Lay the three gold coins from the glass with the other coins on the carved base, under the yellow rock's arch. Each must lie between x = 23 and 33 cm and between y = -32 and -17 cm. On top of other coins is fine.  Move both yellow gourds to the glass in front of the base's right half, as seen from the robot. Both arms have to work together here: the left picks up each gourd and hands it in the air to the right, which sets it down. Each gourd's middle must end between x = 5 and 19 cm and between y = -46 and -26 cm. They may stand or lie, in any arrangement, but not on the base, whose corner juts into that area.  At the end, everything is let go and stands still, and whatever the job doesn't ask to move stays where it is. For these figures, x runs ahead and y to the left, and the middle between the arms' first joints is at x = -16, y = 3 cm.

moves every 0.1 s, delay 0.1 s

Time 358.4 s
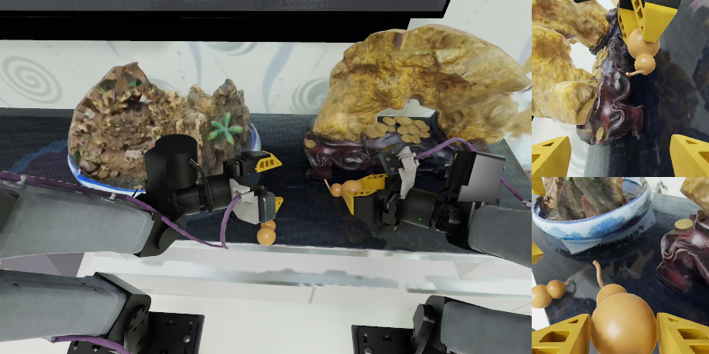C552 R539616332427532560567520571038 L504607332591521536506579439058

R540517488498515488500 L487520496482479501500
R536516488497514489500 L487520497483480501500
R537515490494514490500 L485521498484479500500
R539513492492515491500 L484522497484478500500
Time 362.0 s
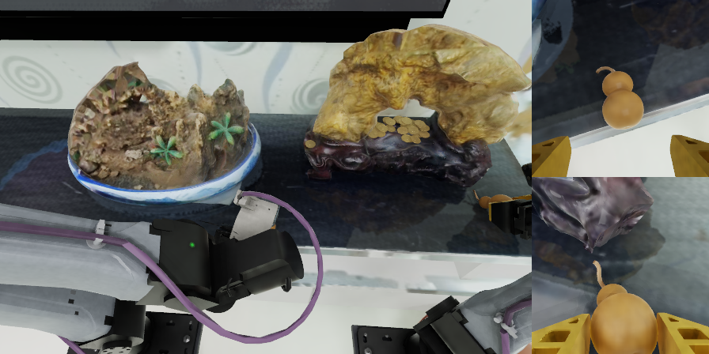C552 R613630332486563576598497520038 L492625312521571567595503467058

R498505495497502504500 L499504497497493501500
R497505495497502504500 L499503499499495502500
R497505496497502504500 L495501503502496502500
R498504496497502504500 L494501506504497502500
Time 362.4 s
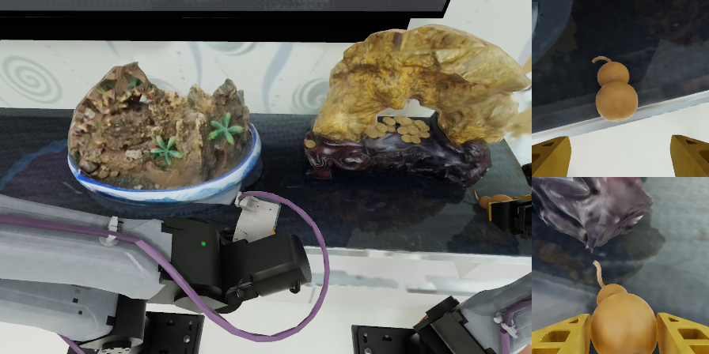C552 R613630332486563576598497520038 L493626310519573565596500472058

R498504496497502504500 L494500506505497502500
R498504496497502504500 L494500506505498502500
R498504496497502504500 L494500506504498502500
R498504496497502504500 L494501506504498502500
R498504496497501503500 L494500506504497502500
R498504496497501503500 L494500505504498502500
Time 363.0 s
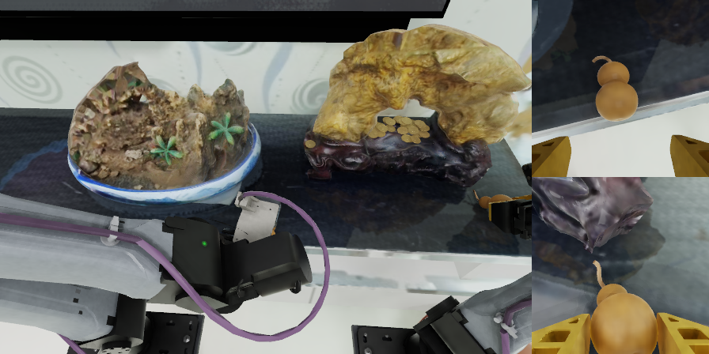C552 R613630332486563576598498520038 L493626310519573565596500472058

R498504496497501503500 L494501505504498502500
R498504496497501503500 L494501506504498502500
R498504496498501503500 L494501506504498502500
R499504497498501503500 L494500505504498502500
R498504497498501502500 L495500505504498502500
R498504497497501502500 L494501505504498502500
R499504497497500502500 L494501506504498502500
R498504497497500502524 L505504512506499500500
R499504497498500502524 L515506519507501497500
R500502498499500501514 L516517524505502498500
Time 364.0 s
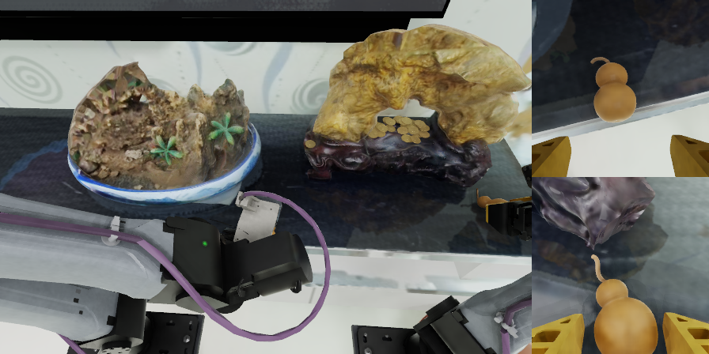C552 R612631331484564575598502519061 L495626312520572566596499471058

R502498500 L513525526503502499500
R498485492501498500500 L501528520501501502500
R494474484502496502500 L494525514501500505500
R495473486502495501500 L493515508502500503500
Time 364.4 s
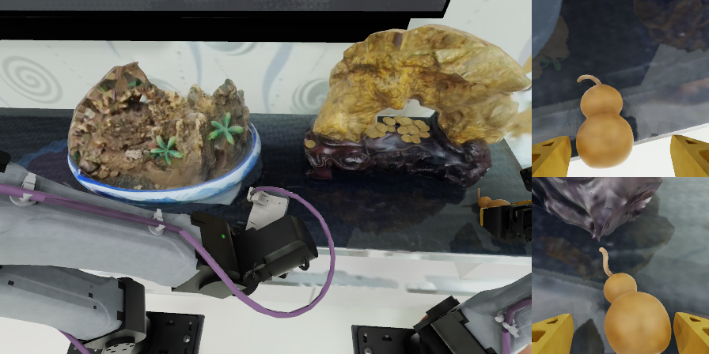C552 R611632328482566573598507518061 L497633318519573565596500472058

R498461488505495498500 L494507506503499502500
R499456490506496497500 L494503505504498502500
R499455490506497497500 L493502506504498502500
R504458494507498495500 L493502506504498502500
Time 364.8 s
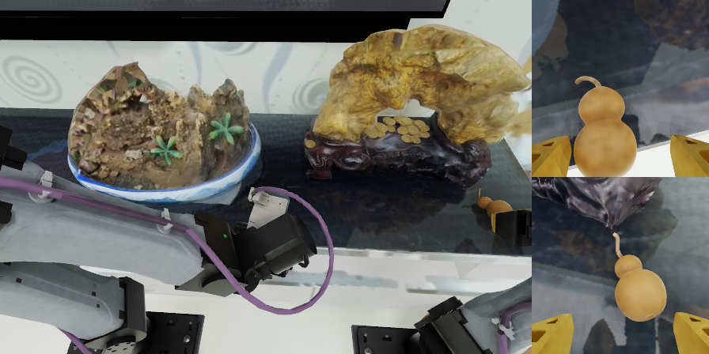C552 R612625323481566573598508518061 L497634318519573565596500472058

R504464499507497494500 L493502506504498502500
R506468501507498494500 L493502506504498502500
R507470502507498493500 L493502506504498502500
R507472503507498493500 L493502505504498502500
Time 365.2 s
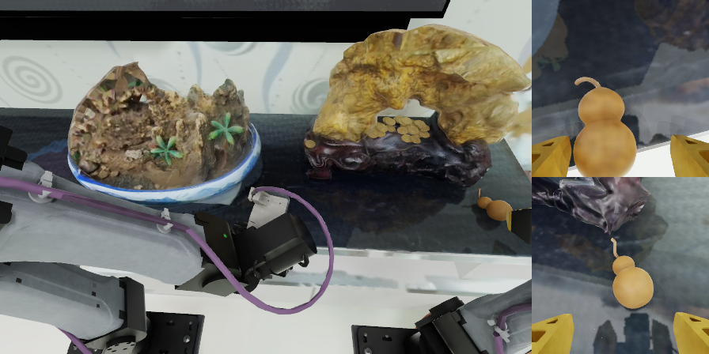C552 R614620321482566573598507517061 L497634319519573566596500472058

R504478504506498493500 L494502504503498502500
R503484505505498494500 L496502502502499502500
R502488504505498495500 L497502502
R502491504504498495500 L497502501
